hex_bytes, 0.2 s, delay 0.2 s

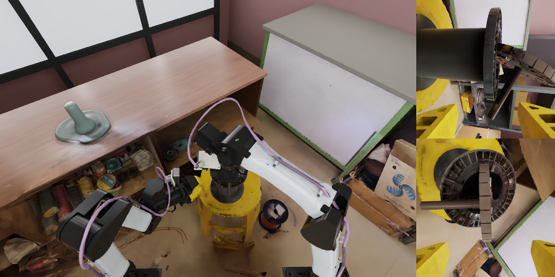R 52 606 371, 6 90 43, 4 -43 90, 69. L -55 736 358, 85 19 49, 16 -98 11, 49. Camera 905, -2 78 62, 100 3 0

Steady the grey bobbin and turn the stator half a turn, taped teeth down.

done
